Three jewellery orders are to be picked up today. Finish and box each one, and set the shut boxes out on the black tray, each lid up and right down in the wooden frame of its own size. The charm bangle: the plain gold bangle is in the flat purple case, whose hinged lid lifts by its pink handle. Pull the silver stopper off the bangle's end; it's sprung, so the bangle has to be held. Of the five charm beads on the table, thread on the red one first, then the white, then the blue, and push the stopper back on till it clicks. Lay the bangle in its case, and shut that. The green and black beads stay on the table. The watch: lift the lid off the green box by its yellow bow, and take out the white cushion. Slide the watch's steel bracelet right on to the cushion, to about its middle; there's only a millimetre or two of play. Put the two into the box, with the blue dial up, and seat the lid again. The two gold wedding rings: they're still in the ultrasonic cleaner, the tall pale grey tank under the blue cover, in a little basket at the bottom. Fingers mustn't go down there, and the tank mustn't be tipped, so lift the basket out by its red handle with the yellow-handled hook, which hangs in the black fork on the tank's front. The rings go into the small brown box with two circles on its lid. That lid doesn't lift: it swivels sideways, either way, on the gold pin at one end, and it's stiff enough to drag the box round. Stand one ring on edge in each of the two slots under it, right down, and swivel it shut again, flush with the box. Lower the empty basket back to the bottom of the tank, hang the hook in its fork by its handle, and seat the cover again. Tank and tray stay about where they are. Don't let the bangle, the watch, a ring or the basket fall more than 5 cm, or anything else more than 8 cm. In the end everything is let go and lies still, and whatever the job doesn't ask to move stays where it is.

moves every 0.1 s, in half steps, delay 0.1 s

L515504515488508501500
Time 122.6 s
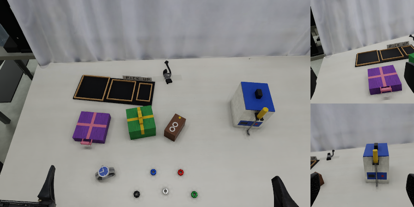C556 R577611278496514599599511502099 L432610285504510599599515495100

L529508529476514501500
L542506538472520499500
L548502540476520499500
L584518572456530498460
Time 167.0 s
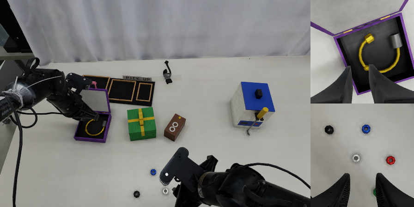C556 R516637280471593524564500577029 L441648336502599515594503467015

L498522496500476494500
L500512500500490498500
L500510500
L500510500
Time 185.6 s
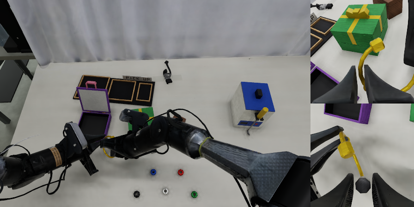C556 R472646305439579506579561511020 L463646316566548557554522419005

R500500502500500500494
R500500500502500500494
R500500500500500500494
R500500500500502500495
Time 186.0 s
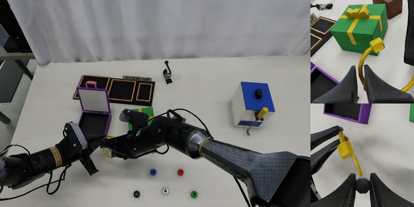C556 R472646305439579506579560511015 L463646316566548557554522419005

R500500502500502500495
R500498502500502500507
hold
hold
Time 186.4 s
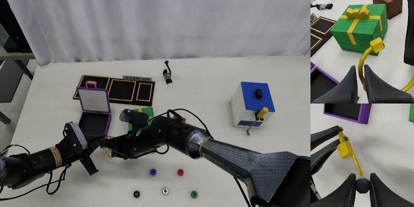C556 R472646305439579506579560511015 L463646316566548557554522419005

hold
R506494506
R510490509
R517480511
R523472515
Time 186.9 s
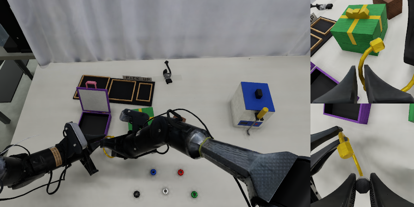C556 R472646305439579507579560510015 L463646316567548557554522419005

R541460522502498496500
R558448529506498494500 L496506500
R596478529523484473500 L494508500
R623516520538470452500 L494506500
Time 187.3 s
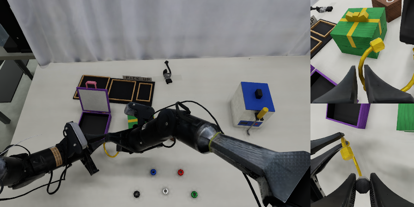C556 R478641308441580509580558513015 L464645316567547557554521419005

R628558499549454439500 L496504500
R622580488555446437500
R608584490557442445500
R596578493558442453500
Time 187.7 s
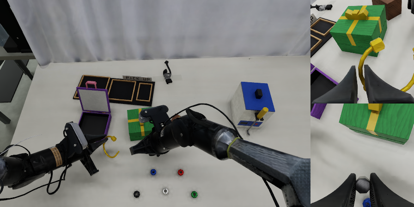C556 R501651309467592522586520548015 L463646316567548557554522418005

R560564495539458470500
R530554496523474485500
R506540498510488495500
R500540496502494498500
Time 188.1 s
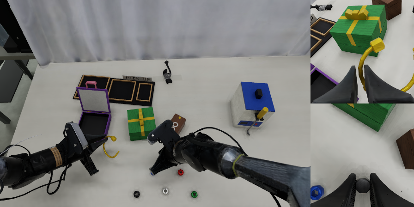C556 R508659309473590533577500564015 L463646316567548557554522418005

R502530494
R504520492
R504514492
R504512492
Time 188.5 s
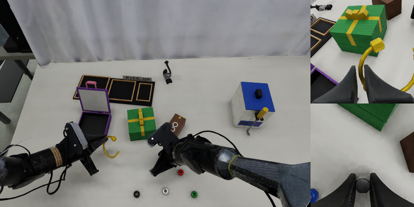C556 R508662310472590534576499565015 L463646316567548557554522418005

R504512492
R506512492
R504510492
R502506494
R500502498
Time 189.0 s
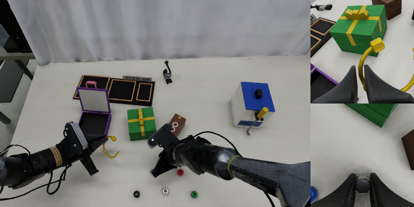C556 R509663309473590533575499566015 L463646316567548557554522418005

R500502498
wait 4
R502500500500500500514
R502498500500500500512
R502478498500500500507
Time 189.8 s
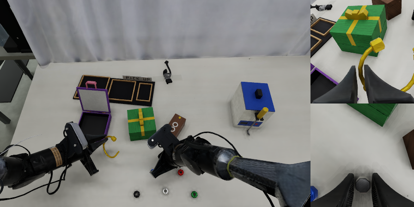C556 R508663309473591533575499566023 L463646316567548557554522418004

R504456498
R523444475500512500505
R540442454502522502505
R557462433500532502507
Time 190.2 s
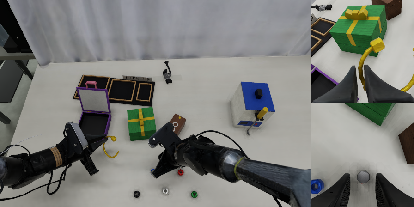C556 R510658306474591533577499564029 L463646316567548557554522418004

R566484423500534500505
R559494433500530500500
R547494446502524502500
R525492471502514502500
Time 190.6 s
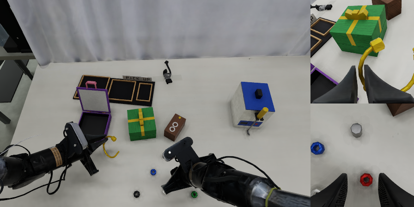C556 R520655294481591536587499549035 L463646316567548557554522418004

R509492488502508502500
R502492500
R502492502
R502492502
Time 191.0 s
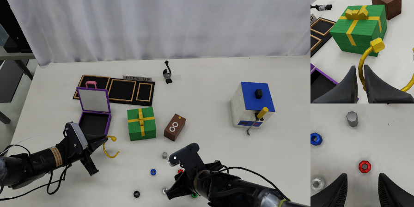C556 R522655291481591537589500545035 L463646316567548557554522418004

R504494502
R504496502
hold
hold
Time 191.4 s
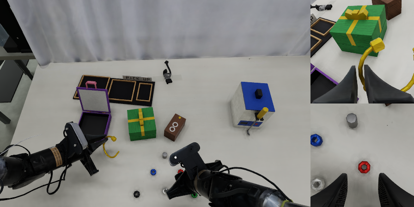C556 R522654292481591538589499545035 L463646316567548557554522418004

hold
hold
R497522510500508500500
R491542518500516500500
R487556525500514502500
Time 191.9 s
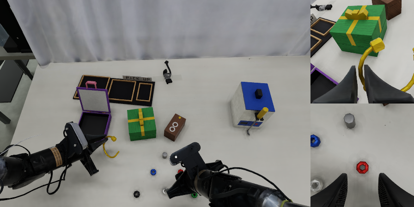C556 R523655292483591539590498543035 L463646316567548557554522418004

R481556529500508504500
R479534523
R483516515
R489504511
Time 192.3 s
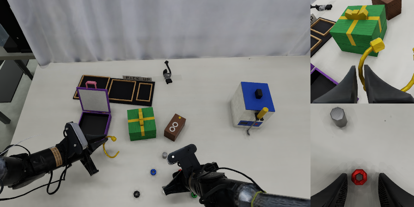C556 R522663295485591539592498538035 L463646316567548557554522418004

R490500509
R492500508
R492502508
R494502506
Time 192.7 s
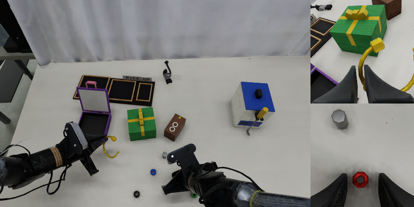C556 R522663295485591540592499539035 L463646316567548557554522418004

R496502504
R498500502
hold
hold
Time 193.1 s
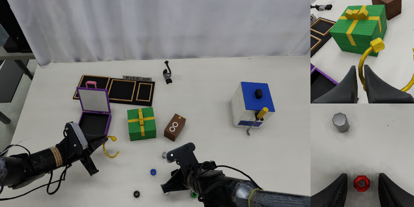C556 R521664296484590539592500538035 L463646316567548557554522418004

R500500500500500500473
R500500500500500500473
R500500500500500500485
R500500500500500500492
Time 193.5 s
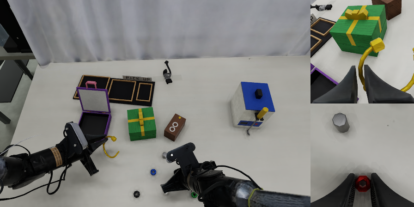C556 R521664296484590539592500538017 L463646316567548557554522418004

R500500500500500500492
R500500500500500500492
R498480500
R498462500
R472446509493512510490
R449438519485524521490
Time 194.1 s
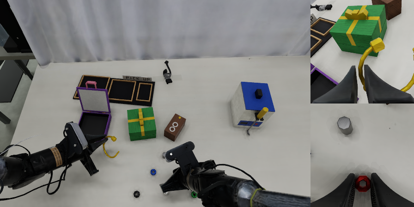C556 R520661296483590539592501539017 L463646316567548557554522418004

R421434524476528533490
R405432525470526540490
R391426528466518548490
R383424528463510552490
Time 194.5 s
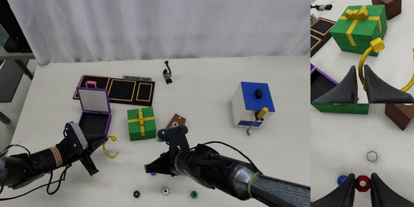C556 R507650302472590532595521523017 L463646316567548557554522418004

R375430530463500554490
R367434529463494556490
R386464512472492543490
R408488497480490531490
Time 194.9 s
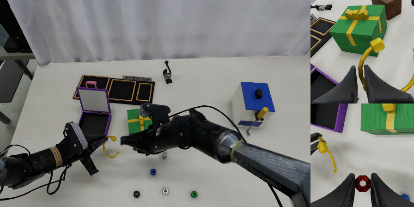C556 R486639308447583517585551513017 L463646316567548557554522418004

R439510485489494517490
R461518482494494506490
R475508483
R483498489
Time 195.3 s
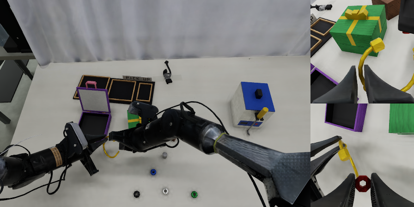C556 R478641308440579510580559511017 L463646316567548557554522418004

R488492495
R490492495
R490492495
R490492495
R492494494
R494494496
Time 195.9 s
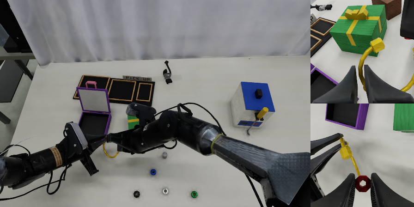C556 R477642307440579509580559512017 L463646316567548557554522418004

R496496498
R498496500
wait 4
R502498504
R506498508
R500504502
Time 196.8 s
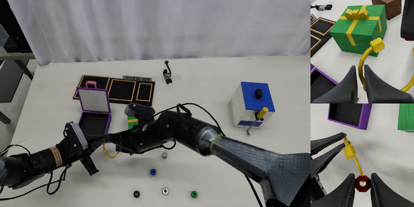C556 R476641307439579509579560512017 L463646316567548557554522418004

R494510496
R492514494
R492520494
R494520494
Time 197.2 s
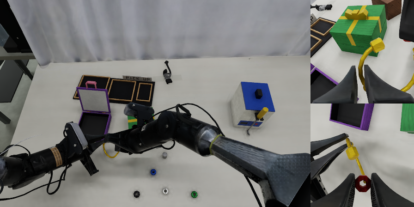C556 R475641307439578510579560513017 L463646316567548557554522418004

R498516496
R502514496
R502512498
R502512498
R502514496
R502512498
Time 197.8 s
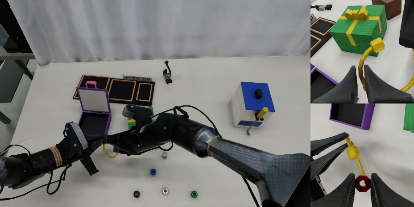C556 R474642307438578510579560513017 L463646316567548557554522418004

R502508498
R502506498
R502504498
R502502498
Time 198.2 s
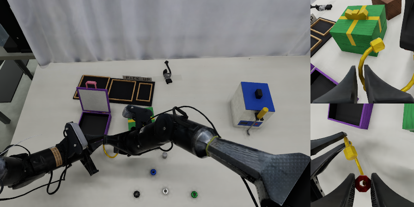C556 R474643307439579510579560512017 L463646316567548557554522418004

R502502498
hold
R496510496
R490518493
R490516493
R494510496
R498502500500500502514
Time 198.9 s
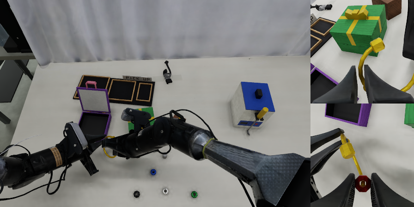C556 R473645305439579509579560512017 L463646316567548557554522418004

R502498502500502502511
R510488507500502500508
R521478515
R530462490506490492500
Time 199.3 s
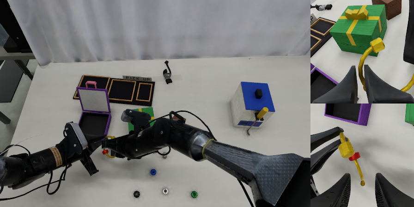C556 R473645305439579509579560511027 L463646316567548557554522418004

R538450466511478483500
R565474441524468469505
R588508425536464456505
R604540419544462452506
